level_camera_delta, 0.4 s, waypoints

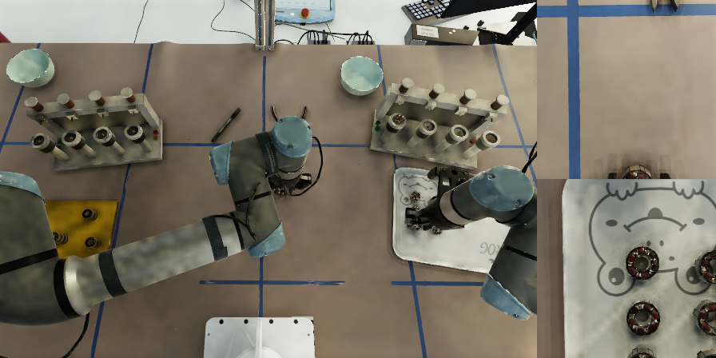R 401 774 163, 0 100 0, 98 0 -18, 39. L 42 781 266, -1 100 0, 100 1 -2, 39. Camera 802, 0 93 35, 100 0 0

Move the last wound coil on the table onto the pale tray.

R459452509500500500501 L460453488500499500501
